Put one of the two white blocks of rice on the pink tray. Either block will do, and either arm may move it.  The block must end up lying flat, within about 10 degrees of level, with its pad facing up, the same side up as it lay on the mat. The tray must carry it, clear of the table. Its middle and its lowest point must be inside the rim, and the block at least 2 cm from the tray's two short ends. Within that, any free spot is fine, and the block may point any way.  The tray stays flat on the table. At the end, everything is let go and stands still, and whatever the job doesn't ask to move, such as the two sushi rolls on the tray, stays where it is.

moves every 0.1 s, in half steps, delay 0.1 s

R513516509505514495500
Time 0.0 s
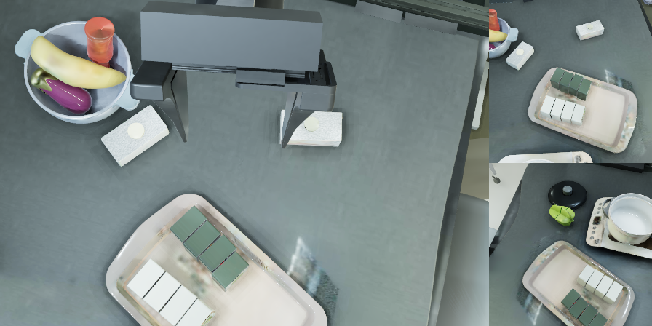C574 R494614286495567426400500507074 L470617228526568569594500465075

R527532518508526490500
R535546526513540486500
R532560535518550483500
R522572540522556482500
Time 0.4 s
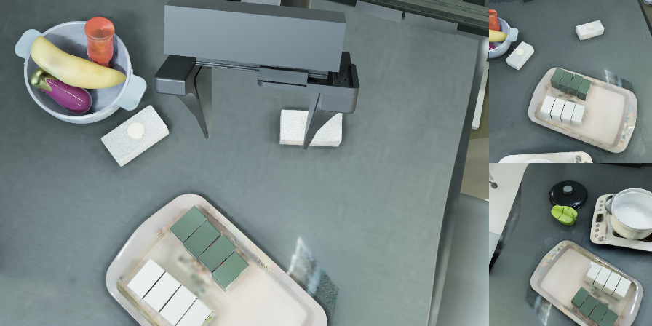C574 R500615287492568427401504515074 L470617228526568569594500465075

R520574536524558481500
R519574532525558483500
R520576530525560483500
R521568526523560484500
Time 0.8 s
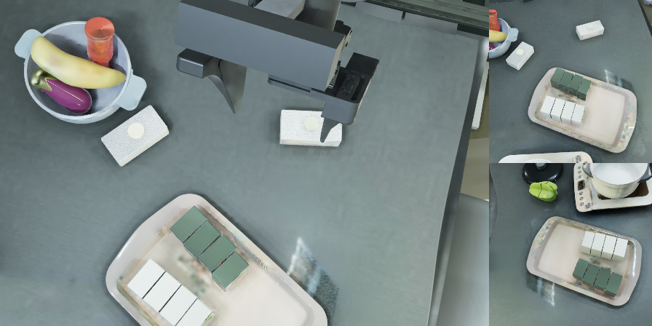C574 R504621293482576438409510539074 L470617228526568569594500465075

R520560522518560483500
R521552517516558483500
R524544514513558484500
R528540512513558484500
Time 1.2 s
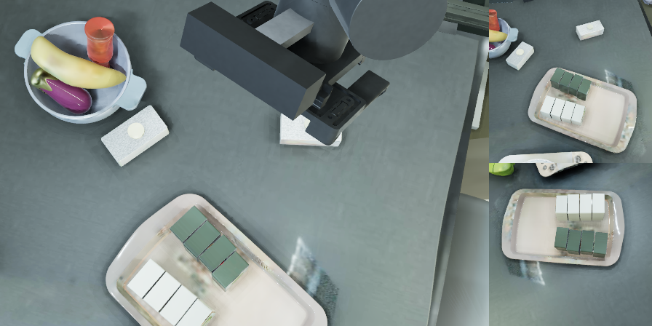C574 R507630298474585454423511563074 L470617228526568569594500465075

R528540512513558484500
R528540512512556482500
R530542513513556484500
R533542514512556482500
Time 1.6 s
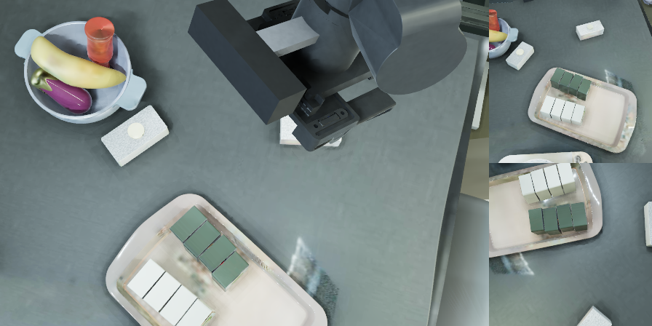C574 R511635301470590468443510582074 L470617228526568569594500465075

R537544515514554482500
R540546519515554480500
R544548520515554480500
R545548522516552482500
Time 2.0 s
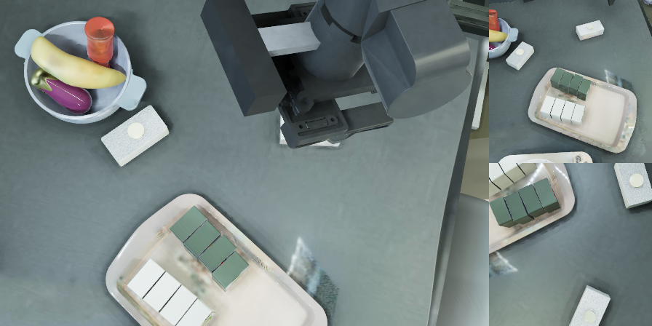C574 R515640303471594481467508594074 L470617228526568569594500465075

R541548525516546483500
R535546526517540485500
R523538525515528492500
R518540529515522494500
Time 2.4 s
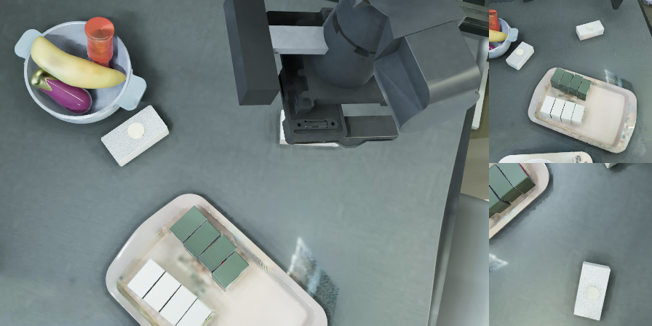C574 R520643304476596489488508599074 L470617228526568569594500465075

R514542531518518498500
R513546536520516497500
R513548536520514499500
R512548538520514499500
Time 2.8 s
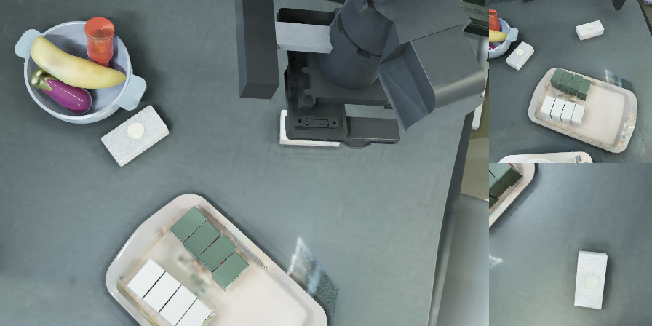C574 R523645304479597491496508600074 L470617228526568569594500465075

R511546536520514499500
R507544535518512499500
R504540532517508502500
R502536532517504502500
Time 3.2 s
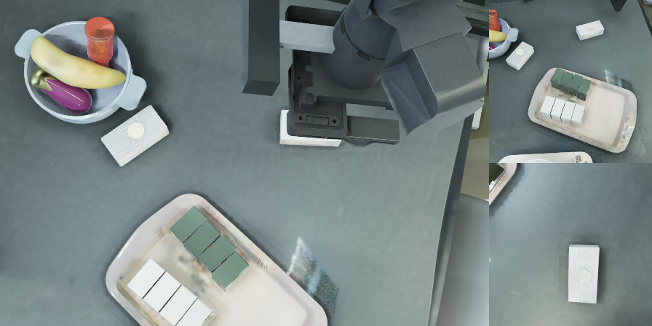C574 R524646305481598495502506600074 L470617228526568569594500465075

R500534531516502504500
R499534529516502504500
R497534530516502504500
R498526523513502503500
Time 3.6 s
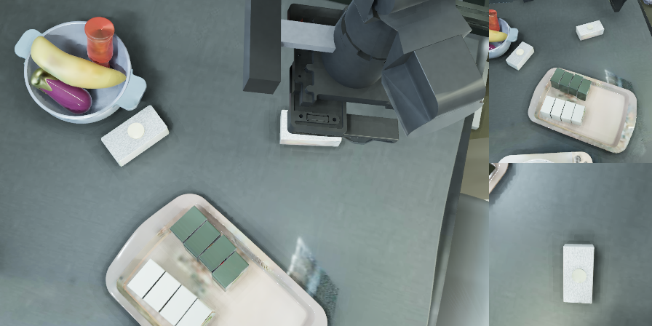C574 R525648307481598497503503600074 L470617228526568569594500465075

R499514513507500502500
R501506506
R500504506
R499502504
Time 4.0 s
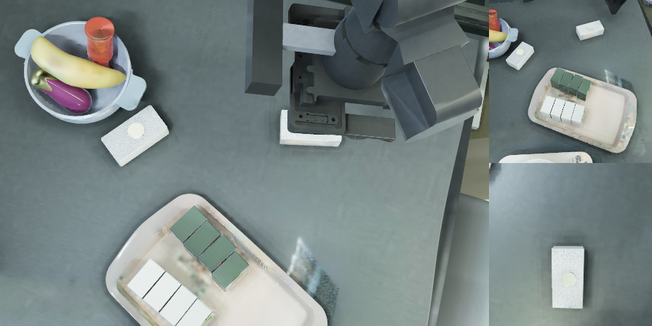C574 R525651309480598501503500600074 L470617228526568569594500465075

hold
hold
hold
R480522495
R463546491
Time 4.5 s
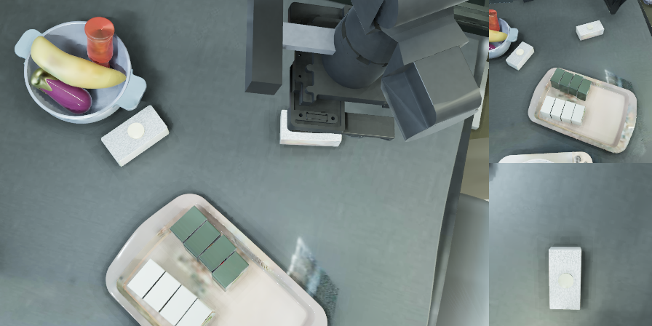C574 R525651309480598502503499600074 L470617229526568569594500465075

R455566493500500500500
R451574494
R464556497
R473546499
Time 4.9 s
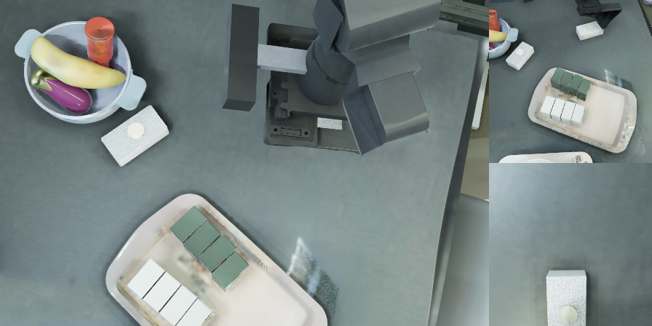C574 R519662309480598502505499600074 L470617229526568569594500465075

R478542493
R480538493
R481532497
R484516496
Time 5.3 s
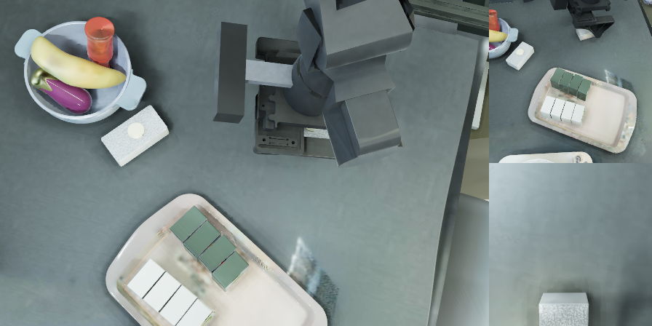C574 R517669310480598503504498600074 L470617229526568569594500465075

R488506493
R487502491
R489500488
R489500490
R489500490
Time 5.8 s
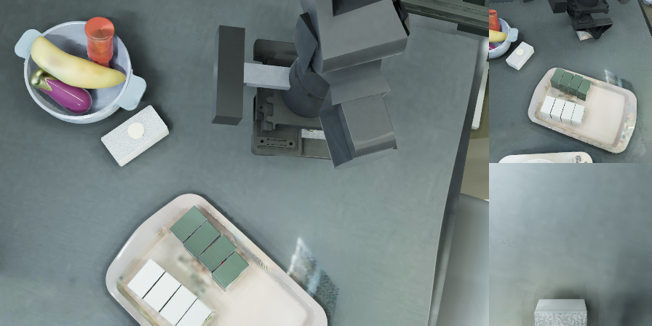C574 R517671310480598503503497600074 L470617229526568569594500465075

R490500492
R493500496
R495500497500500502460
R498500499500500502460
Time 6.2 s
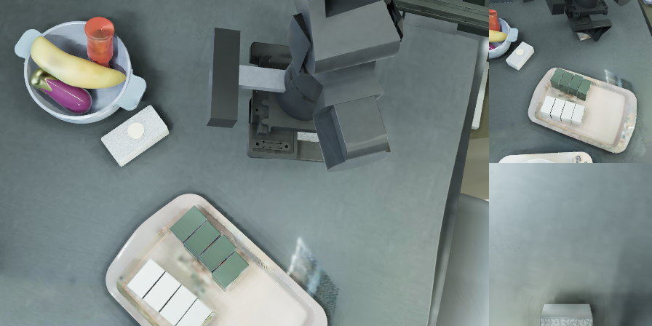C574 R516671309480598502503498600067 L470617229526568569594500465075

R498500499500500500460
R500498498500500500463
R500498498500500500467
R500498498500500500468
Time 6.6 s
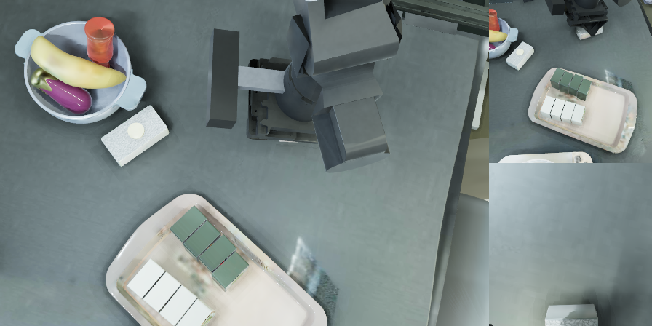C574 R516671309480598502503498600033 L470617229526568569594500465075

R500498498500500500468
R500468498
R501438498
R500412477494490500490
R501396446484480496490
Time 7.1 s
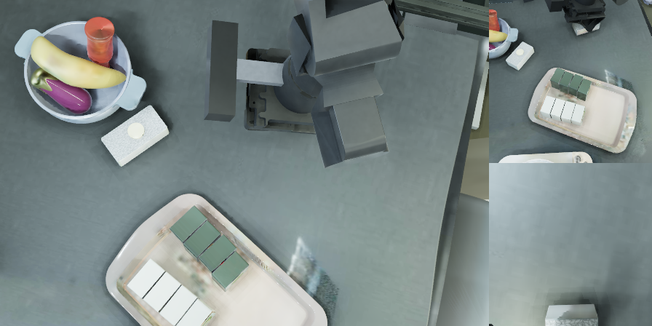C574 R515668312478597509503492600033 L470617229526568569594500465075

R501416448483482496490
R502448467487486497490
R503470487491492498490
R503476489491496498490
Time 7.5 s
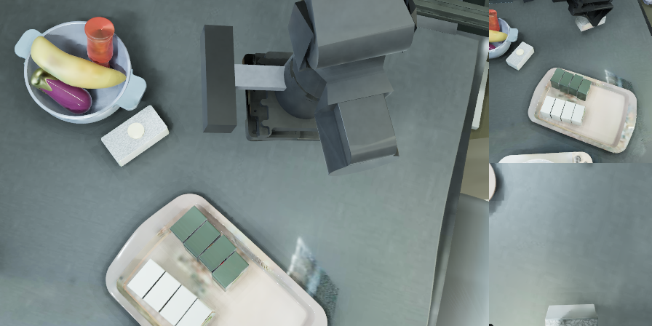C574 R515659307479598504495495600033 L470617229526568569594500465075

R505476486491498498490
R505476488491500498490
R505476486491500498490
R503482489493500498490
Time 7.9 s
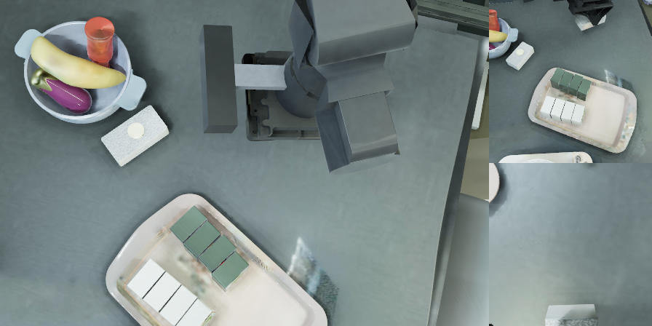C574 R515658306479598502494496600033 L470617229526568569594500465075

R502490493
hold
hold
hold
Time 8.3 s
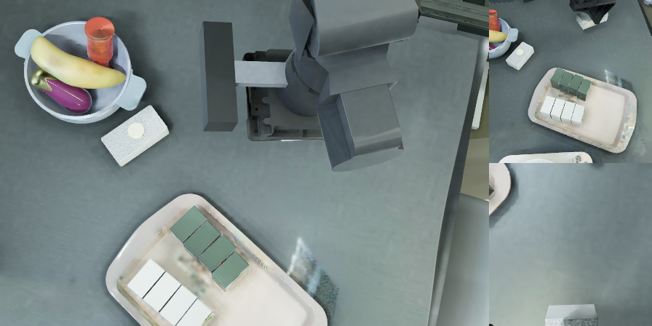C574 R515656305480598500494499600033 L470617229526568569594500465075

hold
R493500473500490500490
R483498442500480500490
R485504448502482500490
R479516452507474502490
R478522446509466502490
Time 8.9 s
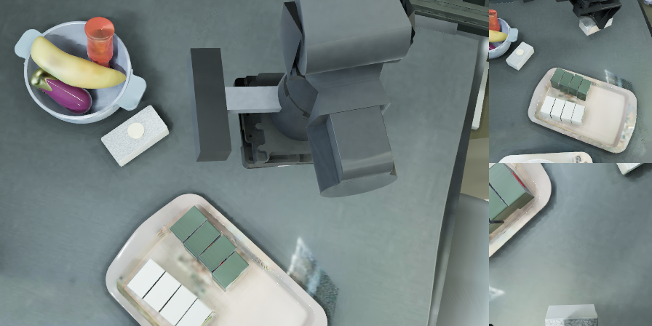C574 R513653297481598496488502599033 L470617229526568569594500465075

R478518439507466502490
R477518436507462502490
R478518431507456502490
R480520447508462500490
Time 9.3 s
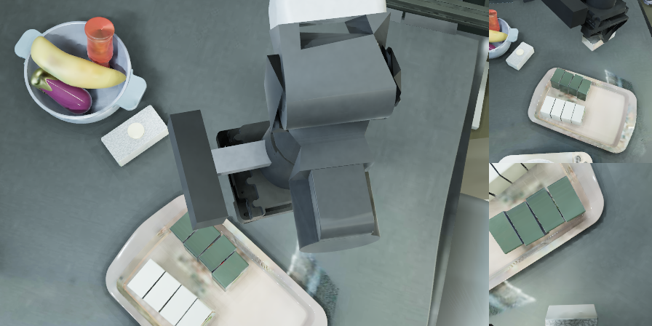C574 R510653286481598492472502596033 L470617229526568569594500465075

R479524450511460501490
R479524443510456499490
R486524454508464500490
R486526452510460498490
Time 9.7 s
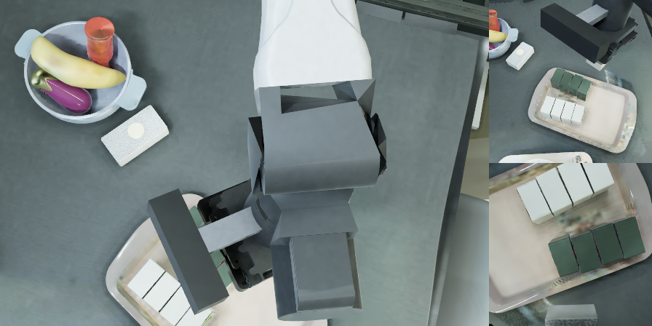C574 R506652274481598488454502589033 L470617229526568569594500465075

R486524444510456498490
R487528448508464498490
R485530448510464498490
R483530442512462497490
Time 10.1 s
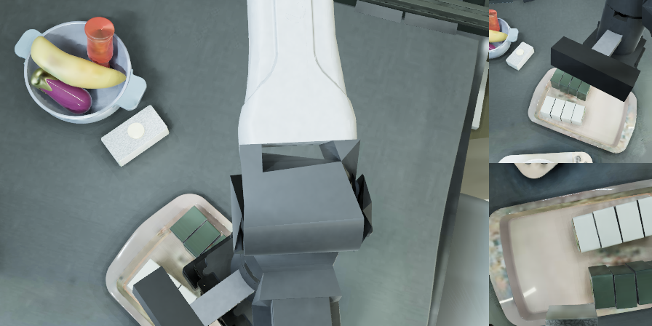C574 R504651264483597486439501579033 L470617229526568569594500465075

R485532440508464498490
R484550446508466498490
R488564453510468498490
R494588467509476496490
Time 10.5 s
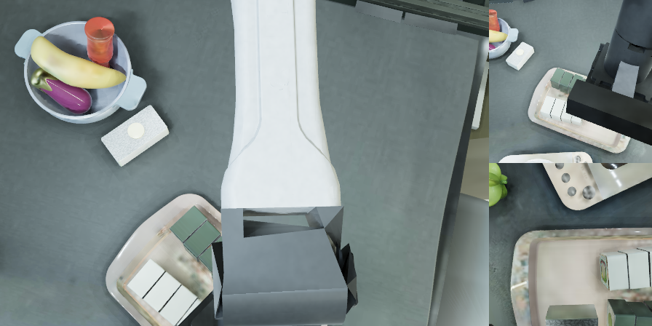C574 R501652254484597483427500568033 L470617229526568569594500465075

R497604486511484495490
R500598502511490495490
R502594516516494496490
R503586522517496496490
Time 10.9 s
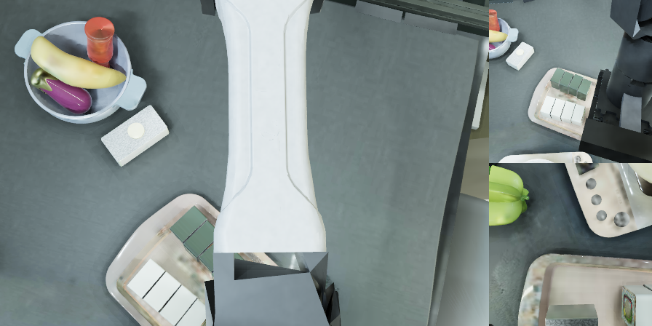C574 R500659248486597480421502562033 L470617229526568569594500465075

R503576520516498496490
R503568520514500497490
R503564520514500497490
R503556520514500497490
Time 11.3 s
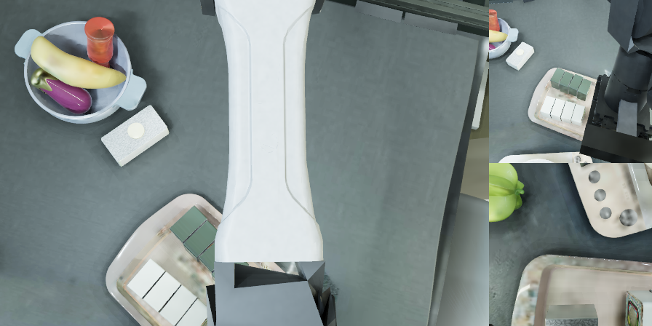C574 R500663249486597481421501561033 L470617229526568569594500465075

R504550517514500497490
R504550516514500497490
R504550516512500497490
R503544514512500497518
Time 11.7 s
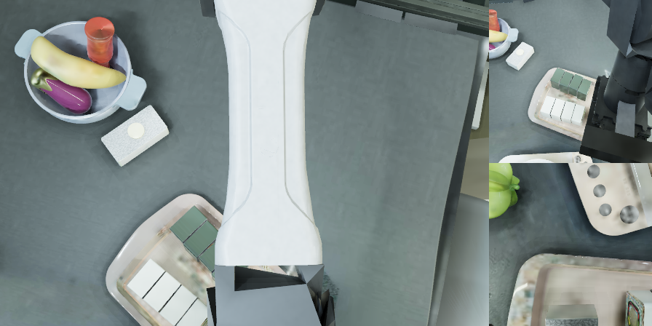C574 R500665249486597482421500561033 L470617229526568569594500465075

R503530512508500498518
R501516506503500497517
R499504504
hold
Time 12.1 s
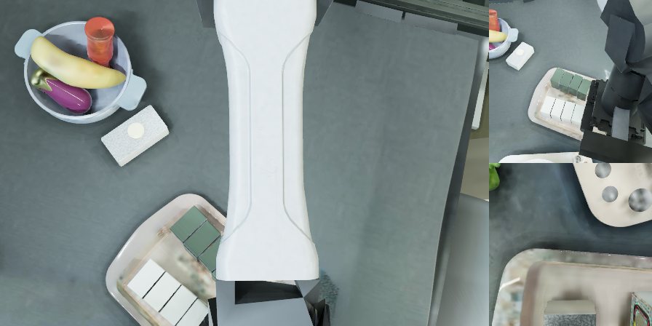C574 R500670251488598487421498561051 L470617229526568569594500465075

hold
R500468498
R500442498
R500408500488500501500
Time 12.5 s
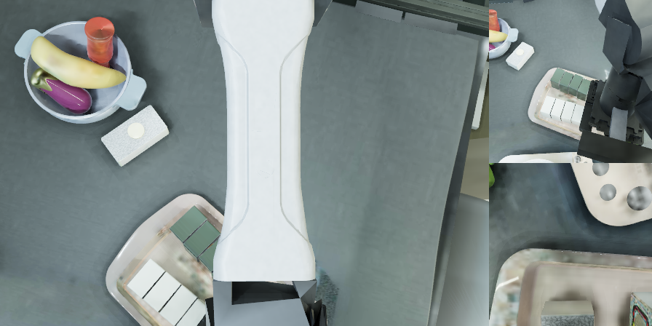C574 R500669252488599489421497561050 L470617229526568569594500465075

R500386494475500500500
R500382515471500501500
R499372527467500500500
R499398521475500500500
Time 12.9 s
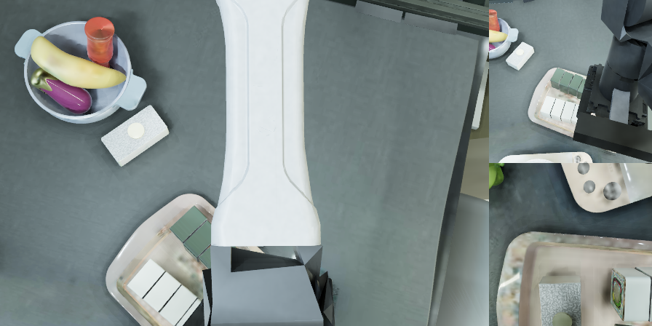C574 R500659255488598483421501561050 L470617229526568569594500465075

R499432513486500501500
R500466502492500500500
R499482504
R500478500
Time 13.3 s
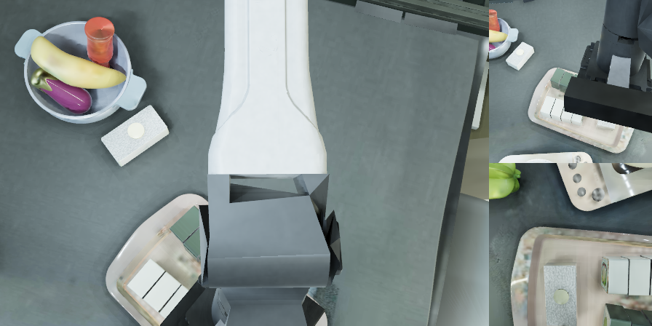C574 R500652257488597477421505561050 L470617229526568569594500465075

R500474498494500501500
R500472498494500501500
R500474498494500500500
R501476498494500500500
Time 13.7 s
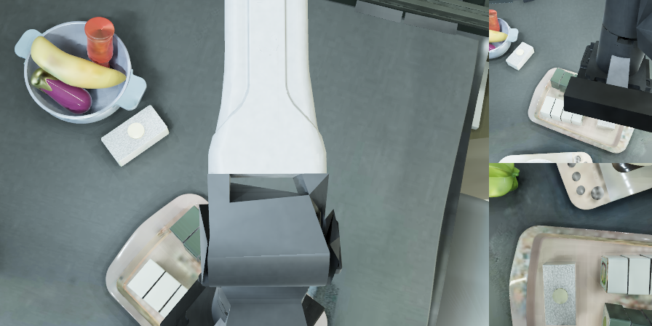C574 R500651257488597477421505561050 L470617229526568569594500465075

R501486498
R500496500
R500504500
R500506500
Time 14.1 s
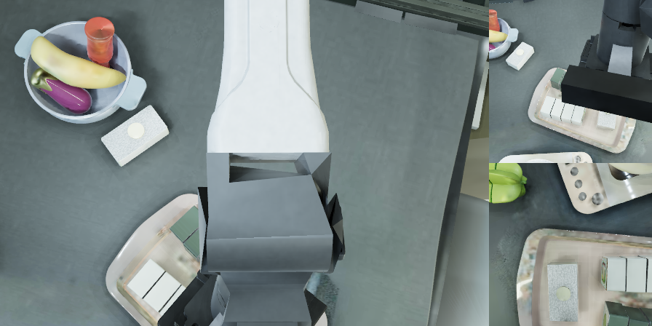C574 R500648257488596474421507561050 L470617229526568569594500465075

R500504500
R500504500
R500504500
R500504500
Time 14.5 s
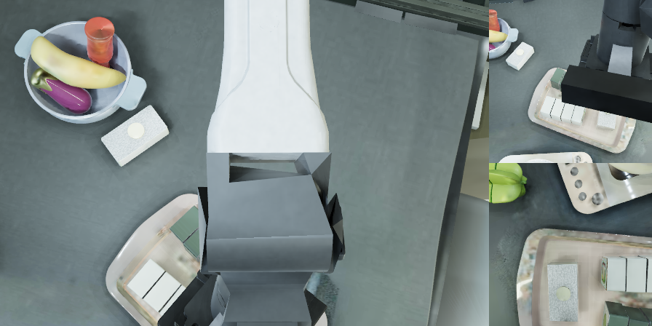C574 R500648257488596474421507561050 L470617229526568569594500465075

R500504500
R500504500
R500504500
R500504500
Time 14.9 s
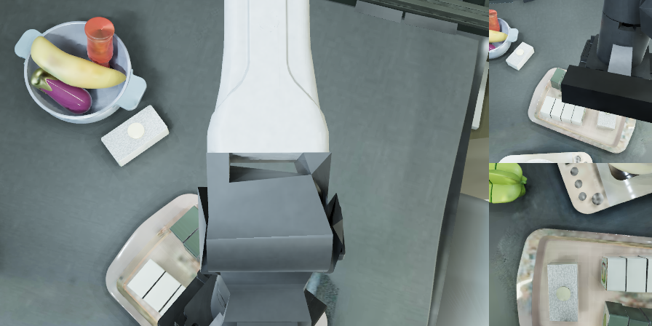C574 R500648257488596474421507561050 L470617229526568569594500465075

hold
hold
hold
R500504500
